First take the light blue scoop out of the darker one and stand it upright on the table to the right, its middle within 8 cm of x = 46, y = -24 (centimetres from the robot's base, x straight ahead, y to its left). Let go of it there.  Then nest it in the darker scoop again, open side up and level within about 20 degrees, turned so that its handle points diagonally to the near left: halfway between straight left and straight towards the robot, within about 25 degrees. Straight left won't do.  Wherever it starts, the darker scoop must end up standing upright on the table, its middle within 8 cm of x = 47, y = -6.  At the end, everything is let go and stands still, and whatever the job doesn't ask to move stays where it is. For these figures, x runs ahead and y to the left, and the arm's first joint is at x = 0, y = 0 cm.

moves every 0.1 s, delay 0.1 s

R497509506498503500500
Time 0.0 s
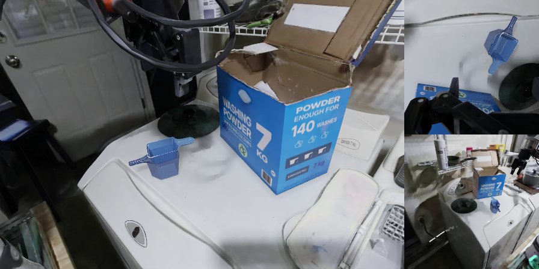C535 R486538338490597524433476570088e380472279

R493518512497505500500
R490529519495509500500
R487536524493511499500
R488535522493511499500
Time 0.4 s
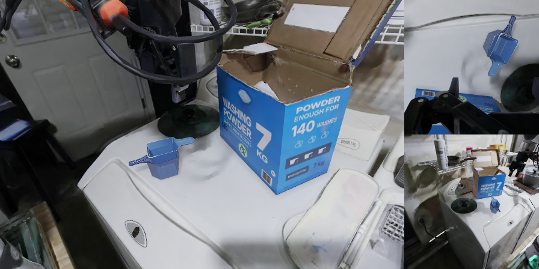C535 R484543342490597522437477574088e380472280

R488536521492511498500
R489536520492512497500
R489538521492513497500
R492528514494510498500
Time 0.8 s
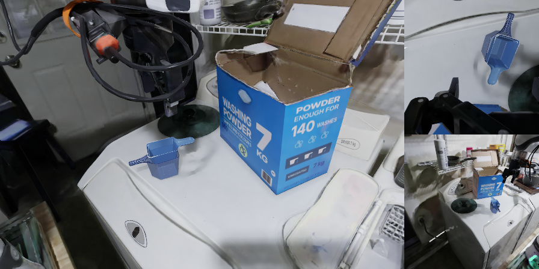C535 R479554350492598516445483581088e380471282

R493528514494510498500
R493530515494511497500
R493532517493511497500
R491534519493511497500
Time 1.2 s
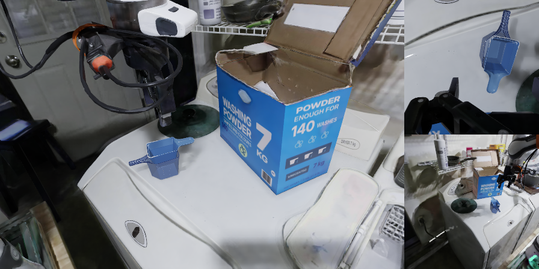C535 R476563355494599511453488587088e381471285

R492533518493510497500
R494529516494510497500
R496524513495508497500
R497519510496507497500
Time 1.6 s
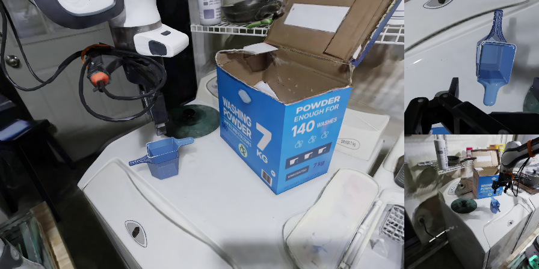C535 R472573361496600505461494592088e383470289

R498515508497506497500
R499512507497505497500
R500509505498504497500
R500508504498504497500
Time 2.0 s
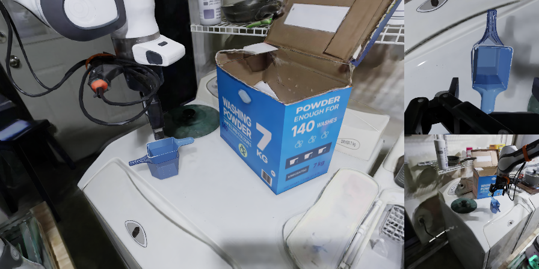C535 R470578364497600503465497594088e384469291

R501507504498504498500
R500508504498504498500
R500508505498503498500
R501506504498502498500
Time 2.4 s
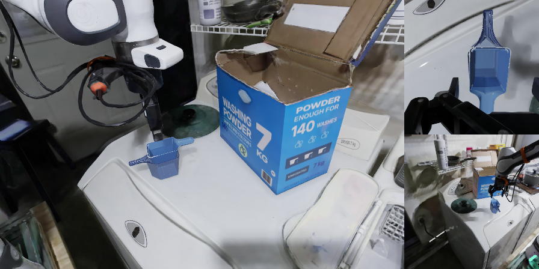C535 R469580365498600501468498595088e385469292

R502504502499502498500
R502502501
R503501500
R502500500
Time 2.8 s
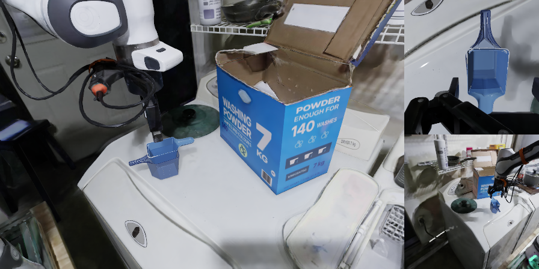C535 R469581366498600501469499595088e386469293

R502500500
R502500500
R502500500
R502500500
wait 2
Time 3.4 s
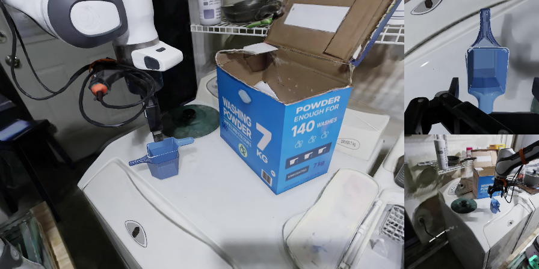C535 R470581366499600501470499595088e386469293

hold
hold
hold
hold
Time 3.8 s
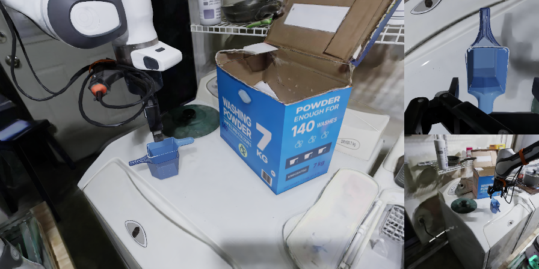C535 R470581366500600500470499595088e386469293

hold
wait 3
R500511500
R501520499
R501522499
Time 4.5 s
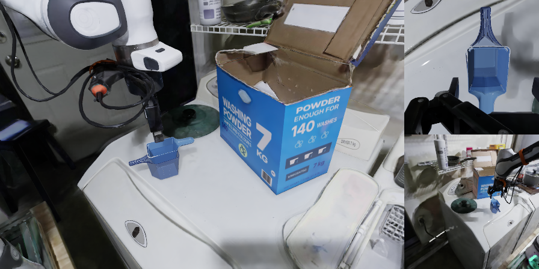C535 R470582366500600501470499596088e386469294

R501525500
R502523501
R503521501
R503518501
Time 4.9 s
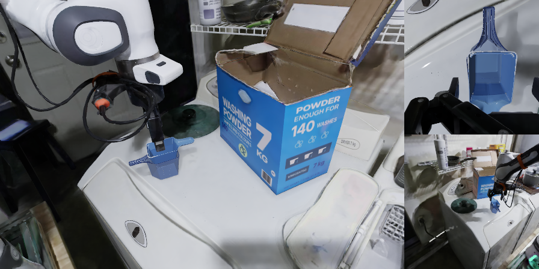C535 R470588366500600501471499596088e388469295

R503513501
R502511501
R502511501
R502512501
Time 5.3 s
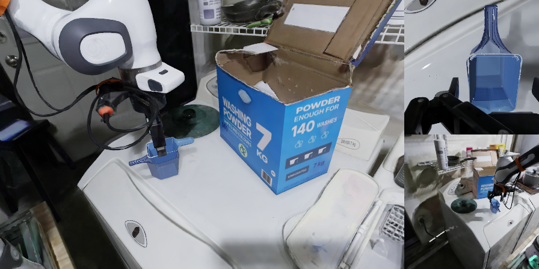C535 R470592366500600501471499596088e390469297

R502513501
R502511501
R502508501
R502505501
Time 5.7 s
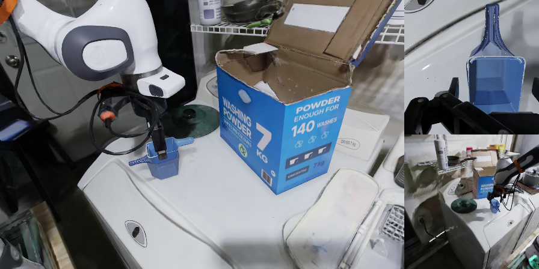C535 R470594366500600501471499596088e391469298

R502503501
R502503501
R502502501
R502502501
R502501501
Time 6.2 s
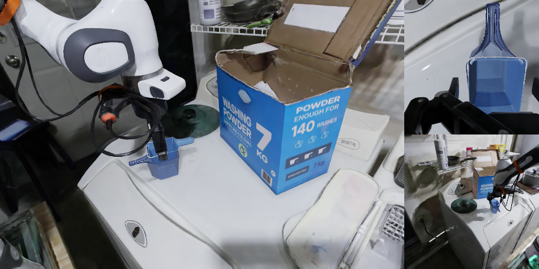C535 R470595366500600501471499596088e392469298

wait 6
R502499501
hold
hold
hold
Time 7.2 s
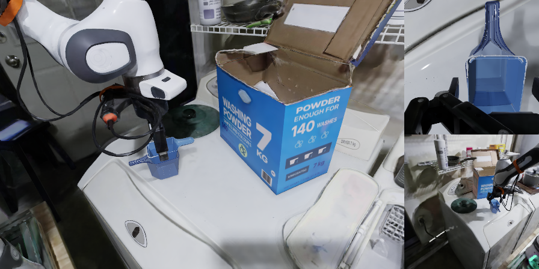C535 R470595366500600501470499596088e393469299

hold
hold
hold
R499500499499500500460
R499500499499500500460
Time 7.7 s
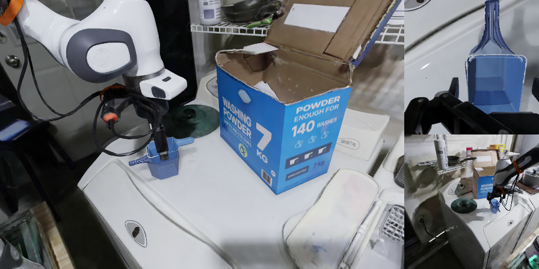C535 R471595366500600501470500596087e393469299

R499500499500500500460
R499500500500501500460
R499500500500501500460
R498500500500501500460
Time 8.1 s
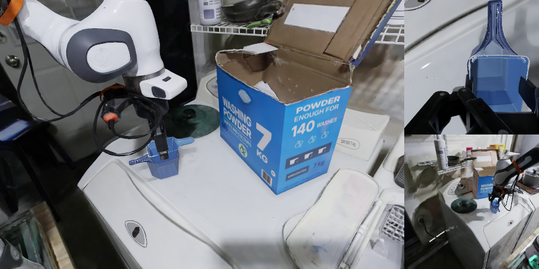C535 R471595366500600500470500595058e393469299

R498500500500501500460
R498500500500501500460
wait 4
R498489500
R498478500
R500461497
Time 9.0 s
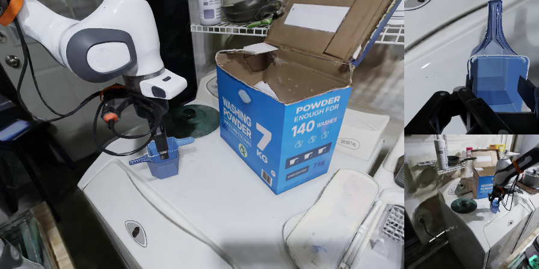C535 R471595366500600500470500595057e392469299

R502446495500500500490
R513456484
R522471474500498500490
R528488466
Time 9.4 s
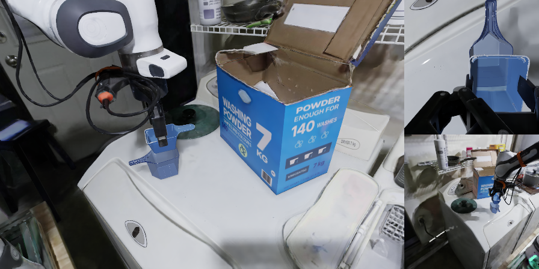C535 R473584365501600500471500596057e388469295

R531502463500497501490
R531509464500496502490
R532513467500496501490
R535515470500495500490
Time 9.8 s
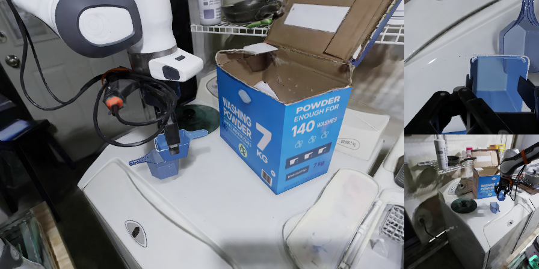C535 R481583353500600500470500595057e389469294

R537517471500495500490
R537517472500495500490
R538518472500496500490
R538519471500496499490
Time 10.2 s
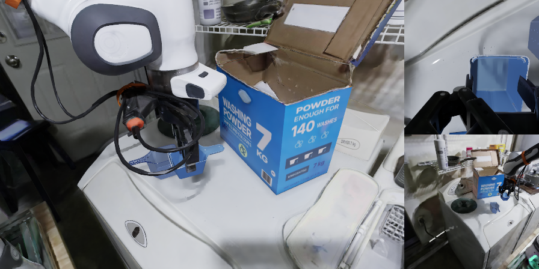C535 R490588344499600500468500595057e394469296

R536518474500496499490
R533521475500496499490
R530522479500496500490
R526521483500496500490
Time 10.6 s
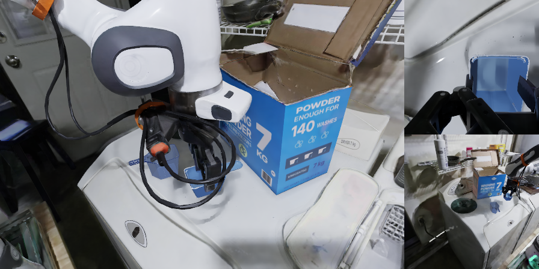C535 R499593335500600500466500594057e402469298

R522521489500496500490
R517520494501497499490
R514518497501497499490
R511515499502498499490
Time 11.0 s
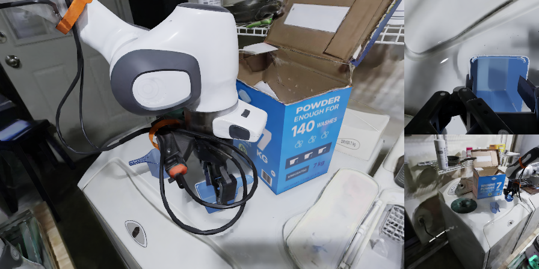C535 R504599330499600498464501593057e408470301

R509510500
R508508501
R507508502
R506509502
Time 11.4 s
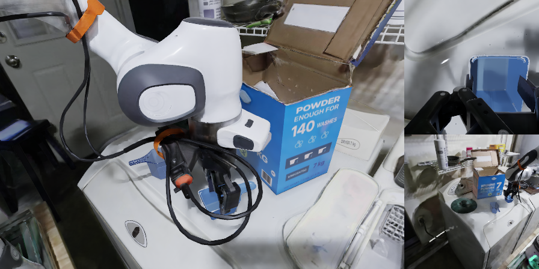C535 R505603329500600498464501593057e411471303

R505510502
R505509502
R504506502
R504503502
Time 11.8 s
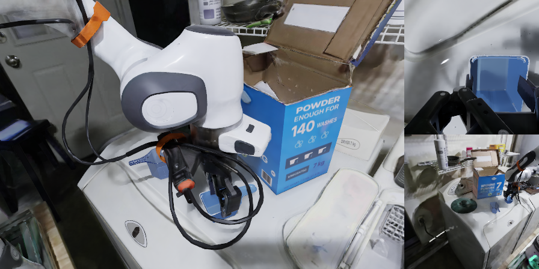C535 R506605329499600498464501593057e413472304

R504501502
R504500502
R504500502
R503500502
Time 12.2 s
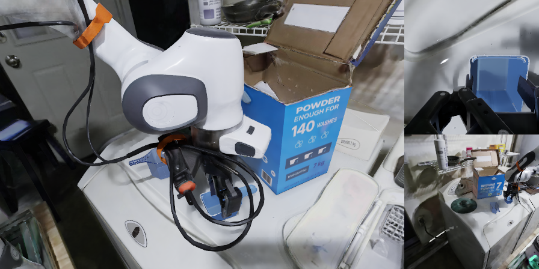C535 R506606330500600499463501593057e413472304

R502501501
hold
hold
hold
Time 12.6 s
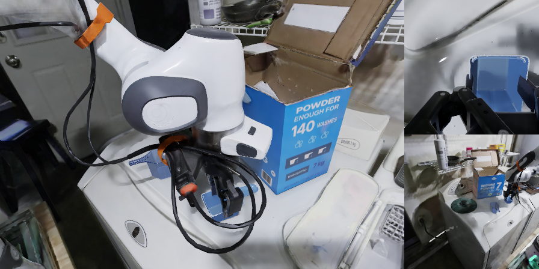C535 R507606330500600500463500593057e413472304

R500500501500499500531
R500500501500499500531
R500500501500500500531
R500500501500500500524
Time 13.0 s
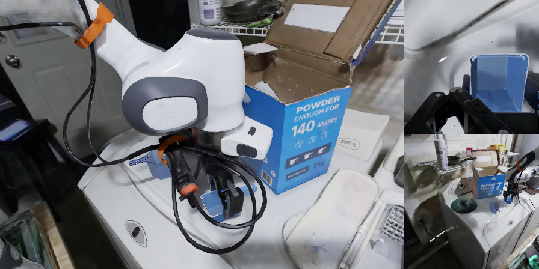C535 R507606330500600500462500593068e413472304

R500500501500500500515
R500500501500500500507
hold
hold
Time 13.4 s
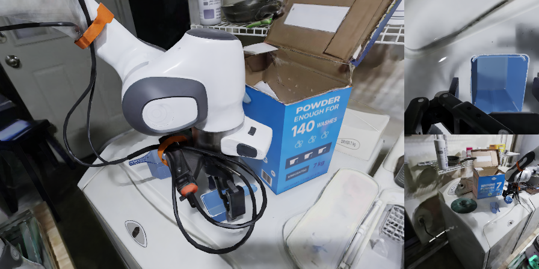C535 R507606330500600500462500593088e413472304

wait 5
R500487501
R500475501
R496457503
R490442505
R479447513499501501500
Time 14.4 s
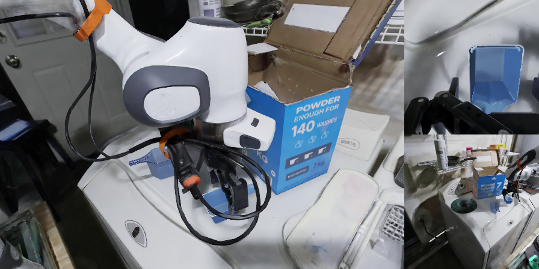C535 R508601331501600501462499592088e411471303

R469458520
R461471526498503501500
R467485518497503501500
R464493517497503501500
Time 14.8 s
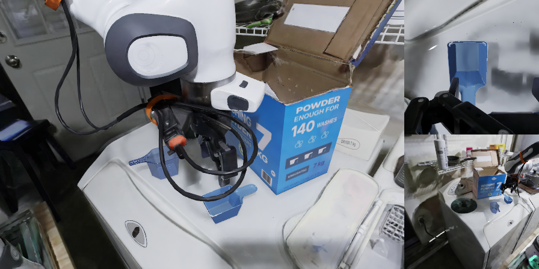C535 R503588339500600503462497592088e403470299

R462497518497503500500
R458498522497503500500
R465497515497502500500
R465496516497502499500
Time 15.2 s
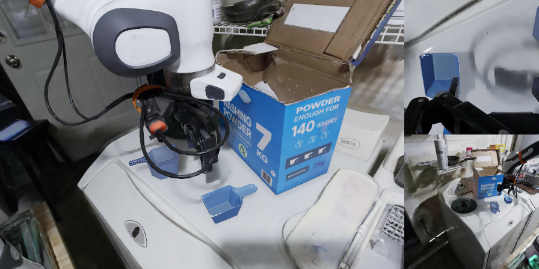C535 R495588347499600503463497593088e399469298

R464496517497503499500
R463497519497503499500
R462497521497503499500
R464497519498503500500
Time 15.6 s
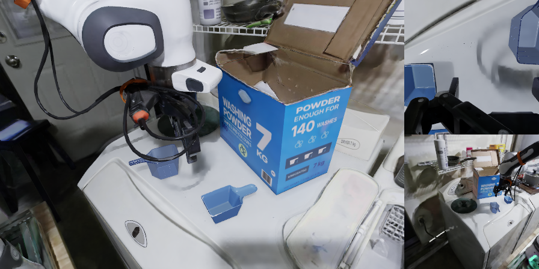C535 R487588355499600502463498593088e396469298

R467497515498503500500
R471498511498503500500
R474498508498503500500
R477498506499503500500
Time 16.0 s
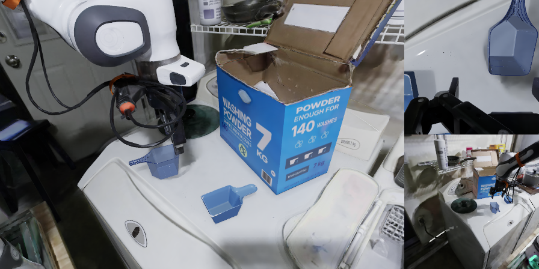C535 R480588362500600501463499593088e394469297

R480498504499503500500
R483497501499503500500
R484498500499503500500
R484498500499503500500
